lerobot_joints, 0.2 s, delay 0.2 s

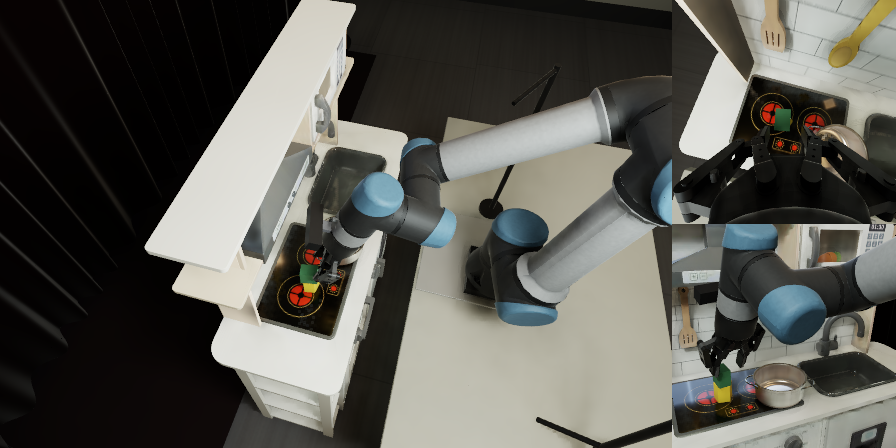R joints -169 -102 131 -142 -91 -5, 411 209 100, 38 5 -92, 26 -97 5, 50. Camera 241 659 927, 16 -56 -82, -96 -28 0
{"j1.pos": -169.3, "j2.pos": -101.9, "j3.pos": 131.3, "j4.pos": -142.2, "j5.pos": -91.0, "j6.pos": -5.0, "grip.pos": 59}

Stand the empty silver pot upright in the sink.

{"j1.pos": -171.0, "j2.pos": -104.0, "j3.pos": 125.3, "j4.pos": -119.8, "j5.pos": -95.4, "j6.pos": -17.4, "grip.pos": 44}
